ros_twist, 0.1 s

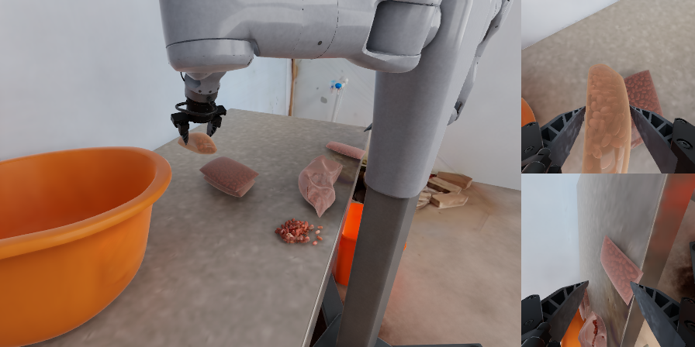R 226 -366 69, 76 45 -47, -40 -24 -88, 59. L 443 260 177, 40 -8 -91, -21 -98 0, 62. Camera -205 701 486, 60 -64 -47, -73 -68 0

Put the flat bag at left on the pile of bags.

right_twist: {linear: {x: 0.017, y: 0.026, z: -0.112}, angular: {x: -0.14, y: 0.09, z: -0.15}}
right_gripper: {position: 0.070}
left_twist: {linear: {x: 0.000, y: 0.000, z: 0.000}, angular: {x: 0.00, y: 0.00, z: 0.00}}
left_gripper: {position: 0.022}
